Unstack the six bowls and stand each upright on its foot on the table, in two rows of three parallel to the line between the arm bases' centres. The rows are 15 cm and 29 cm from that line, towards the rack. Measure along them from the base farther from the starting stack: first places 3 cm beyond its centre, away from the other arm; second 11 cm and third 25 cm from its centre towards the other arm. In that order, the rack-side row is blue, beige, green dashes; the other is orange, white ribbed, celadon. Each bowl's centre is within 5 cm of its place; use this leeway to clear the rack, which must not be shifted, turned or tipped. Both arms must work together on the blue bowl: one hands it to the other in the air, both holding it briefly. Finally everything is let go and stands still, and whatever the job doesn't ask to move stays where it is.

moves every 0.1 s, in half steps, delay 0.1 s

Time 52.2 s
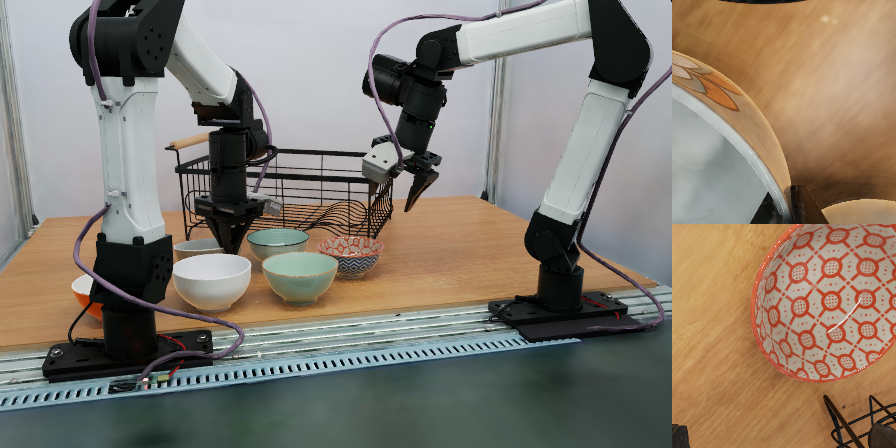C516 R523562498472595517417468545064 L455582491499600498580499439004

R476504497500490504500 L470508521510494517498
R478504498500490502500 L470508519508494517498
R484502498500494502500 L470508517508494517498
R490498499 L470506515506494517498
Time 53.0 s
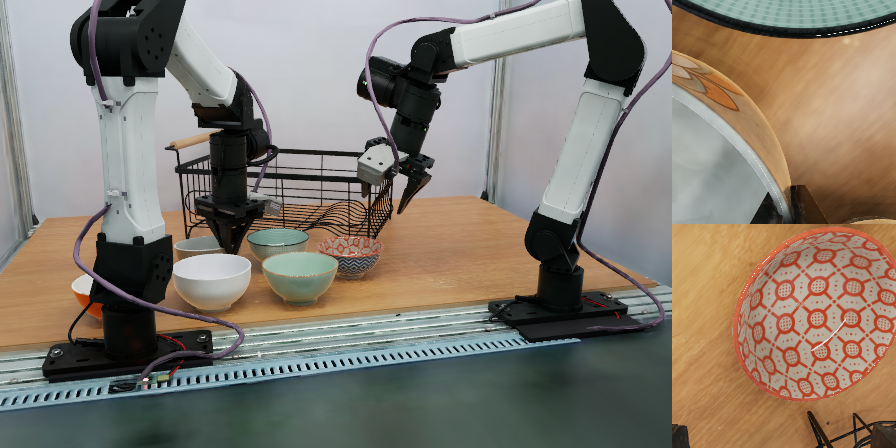C516 R520562498470594515415467541064 L455583493498600501580503440004

L478504502501496512498
L480502500501496510498
L484500498499498508498
L488500499499498506498
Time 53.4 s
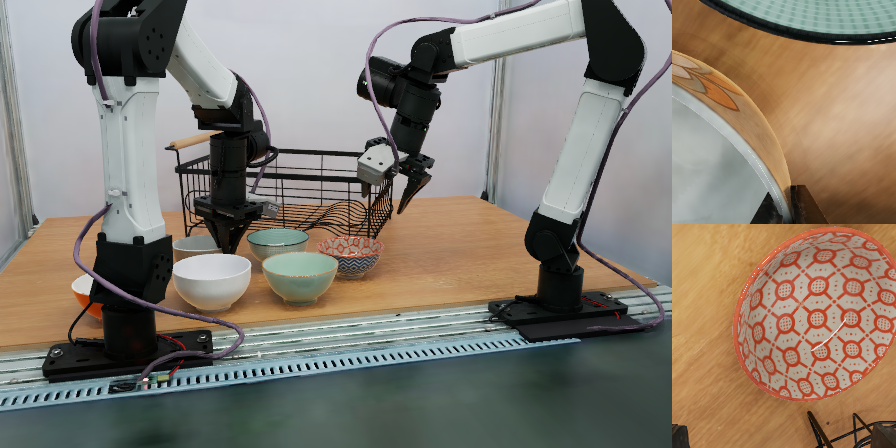C516 R520562498470594515415467541064 L453583494494600503581506442004

L492498497
L496498496
L496498496
L498496496
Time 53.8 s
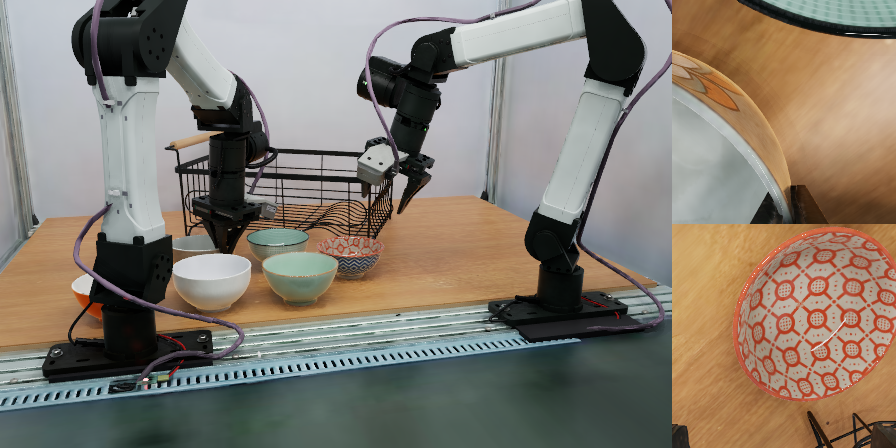C516 R520562498470594515415466541064 L452583494493600503581507442004

L498496496
L498498496
L498498496
L500496498
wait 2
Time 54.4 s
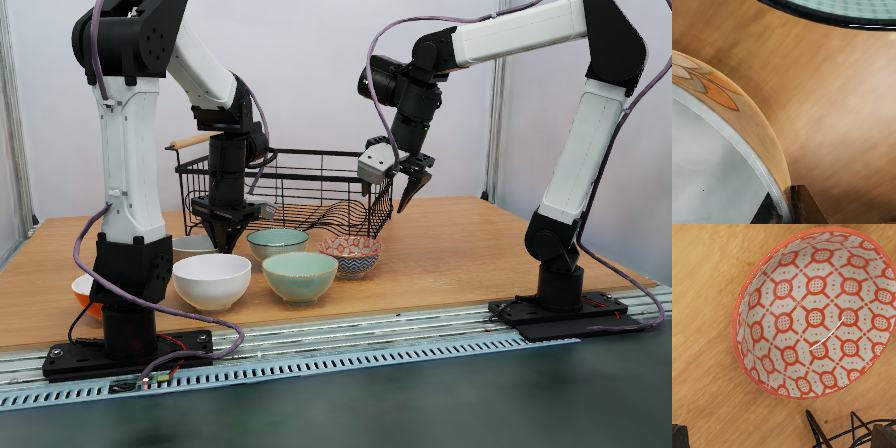C516 R520562498470594515415466541064 L452583494492600502581508442004

hold
hold
R507536495 L502496500500500498525
R513570491500500502500 L502496500500500498525
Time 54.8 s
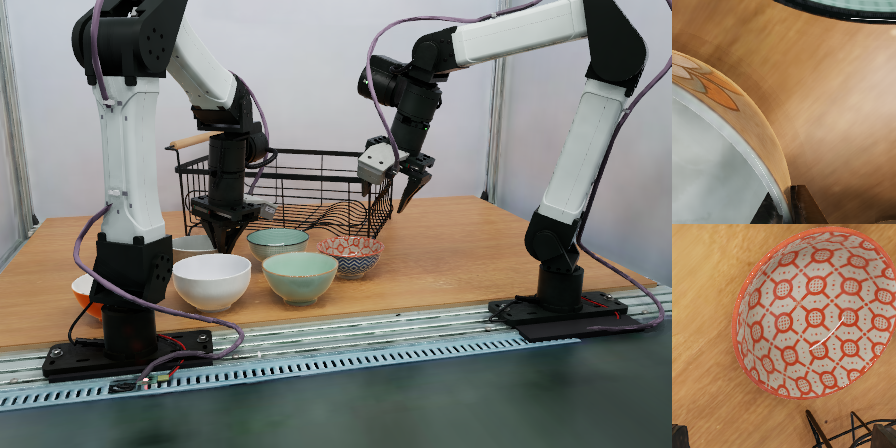C516 R520562498470594515415466541064 L452583494492600502581508442007

R513600489 L506472501502500498523
R507612493502500504500 L510448505
R481592508503500508500 L511424507506500497505
R464578518505500511500 L515406510508502497500
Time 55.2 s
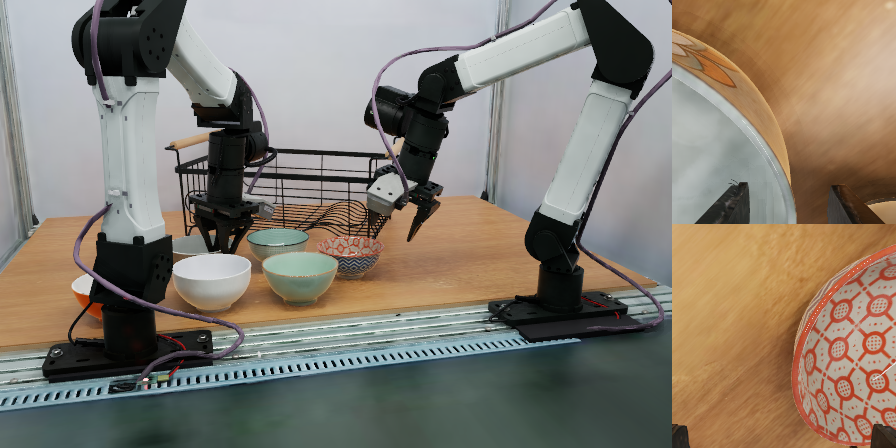C516 R524577495472595514415468541064 L451580493491600499581507442031

R460560520503502508472 L511408505506502497500
R468556517501502506472 L508418499
R481542508502502504482 L507446495
R492530503 L507468495
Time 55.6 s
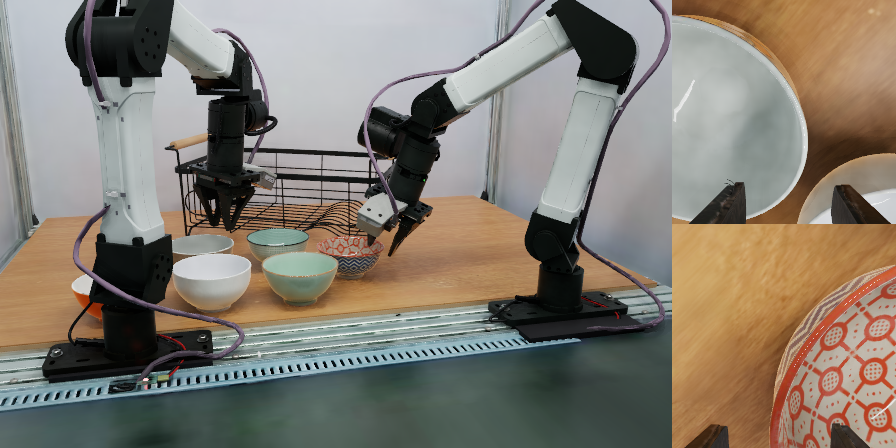C516 R519583498468593516416464540037 L452568494491600500582507443032

R498524500 L508482499
R502524498 L510484505506502497500
R506526497 L511484509509502495500
R506526497 L511486511509500495500
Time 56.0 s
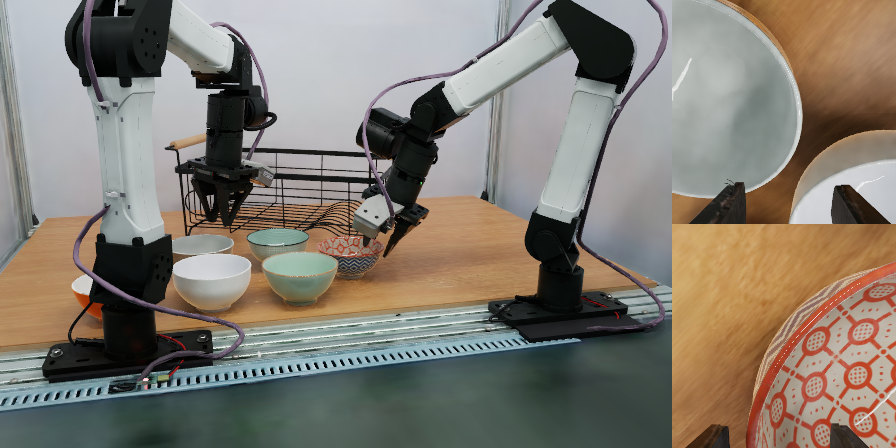C516 R518583498466592517417462540037 L451567492491600499581507442032

R506524497 L509488509508500497500
R504514498 L507494509506500499500
R502506500 L505500507
L501502506
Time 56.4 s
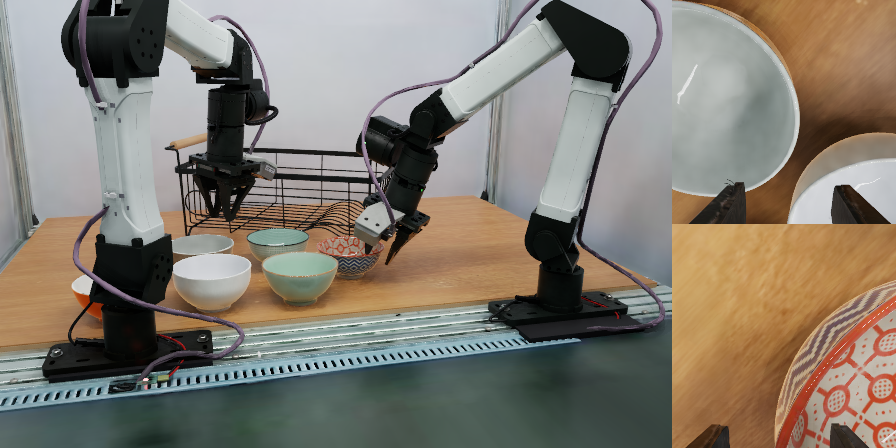C516 R519586498468593516416464541037 L452565493492600501581508442032

L501502506
L502502504
hold
hold
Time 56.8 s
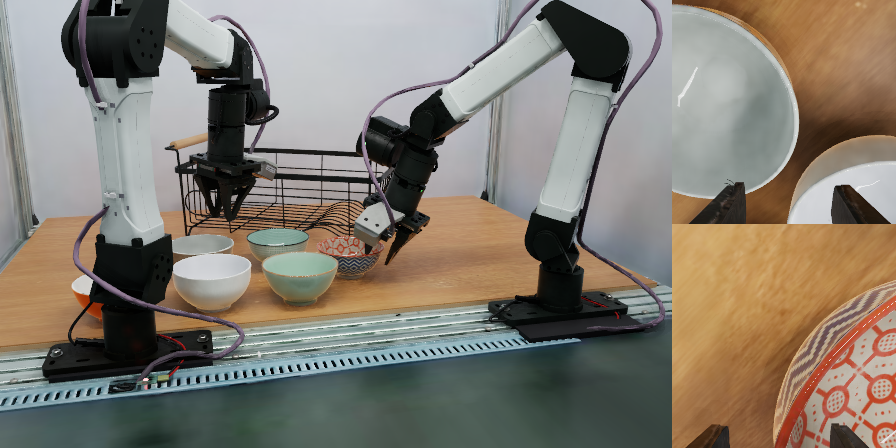C516 R519586498468593516416464541037 L453565493492600502582508443032

hold
hold
hold
hold
R500500500500500498463
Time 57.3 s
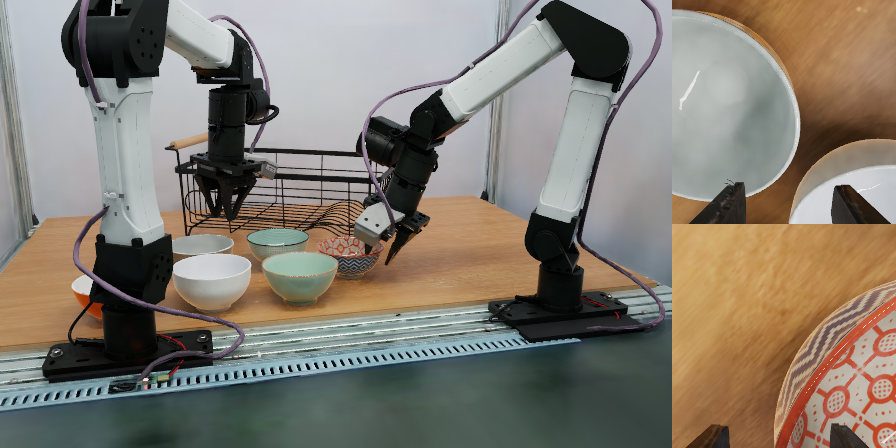C516 R519586498468593516416464541037 L453565493492600502582508443032

R500500500500500498463
R500498500500500500481
hold
hold
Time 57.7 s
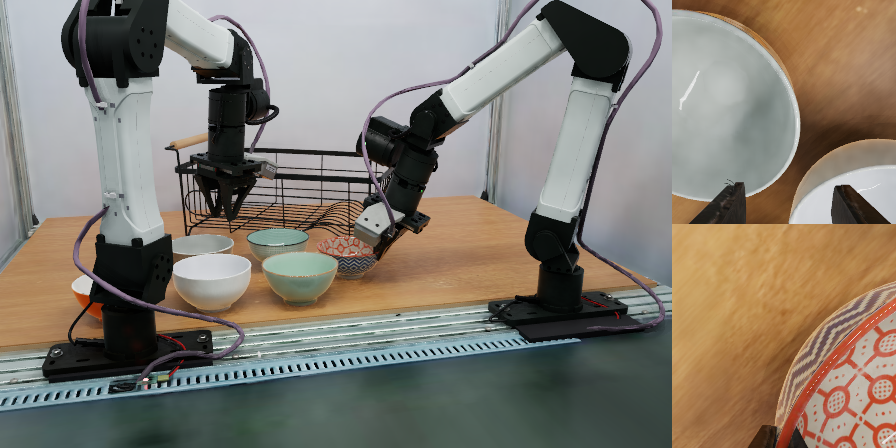C516 R519586498468593516416464541003 L453565493492600502582508443032

hold
R500476500 L526472501498494486509
R500454500 L554444502497488470509
R496422498500498498497 L588410507497482453516
R490392497500496502497 L609394500492480443511
R469372485504486504497 L616394490487478438516
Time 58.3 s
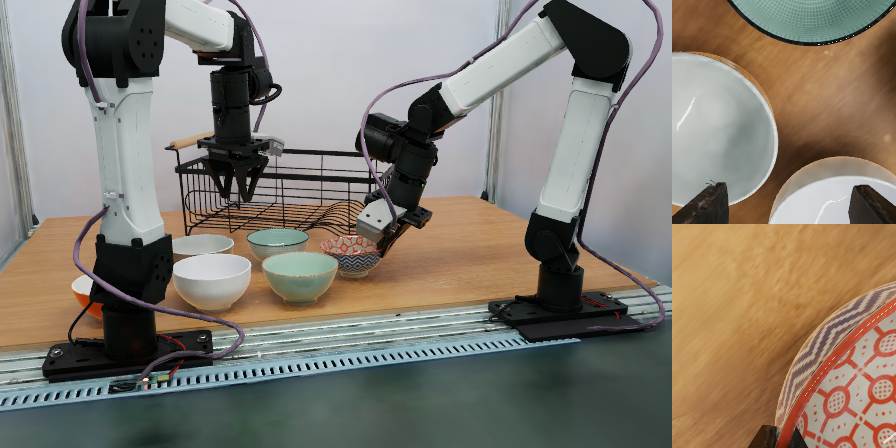C516 R520581497472595514415469541003 L462554497508599509585498448051

R459370467502476504497 L616402484481478438510
R457400453500470502497 L598422482480480446511
R463432450498470498497 L584438483479482453506
R480470466498478496497 L556464486481488470500
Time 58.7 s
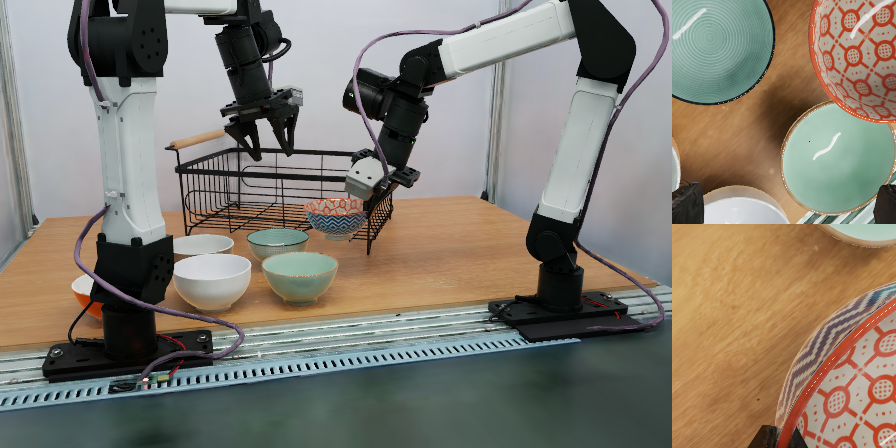C516 R513565493468594513412465532003 L476539497533594509586474456064

R488486481498484496497 L533484490484492480500
R491486493500490502497 L519498492487496489500
R488480499501492506497 L513502493491500493500
R484478500501494508497 L511502495492500495500
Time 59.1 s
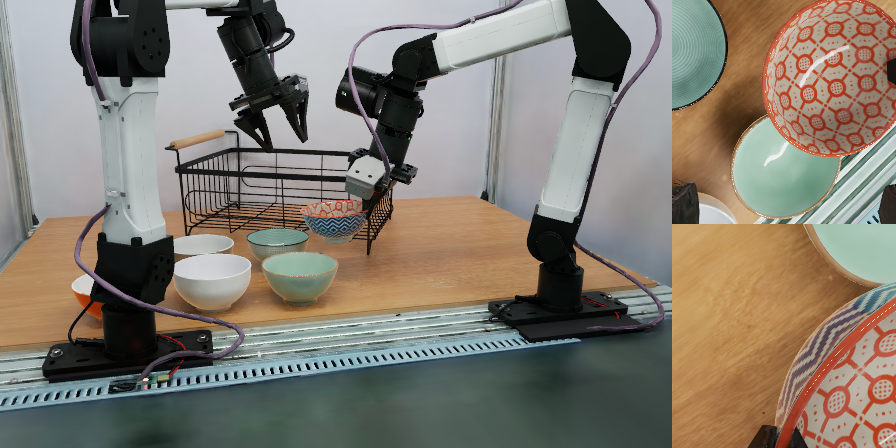C516 R514566490472596510409471529003 L479537496539592507586467460065

R482478502501494508497 L509502495492502495500
R484478500501494508497 L506502497494502495500
R486482500499496506497 L506500499
R492492499
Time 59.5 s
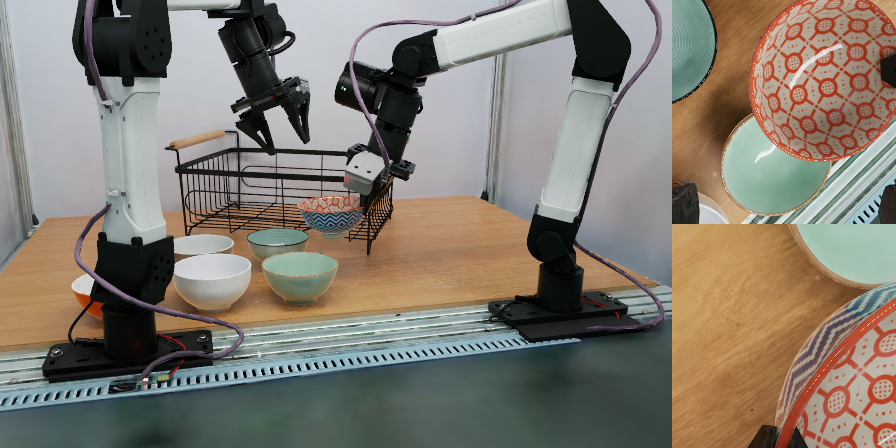C516 R512563490469595510409468526003 L480538496540591504585464461065

R496498500
hold
hold
hold
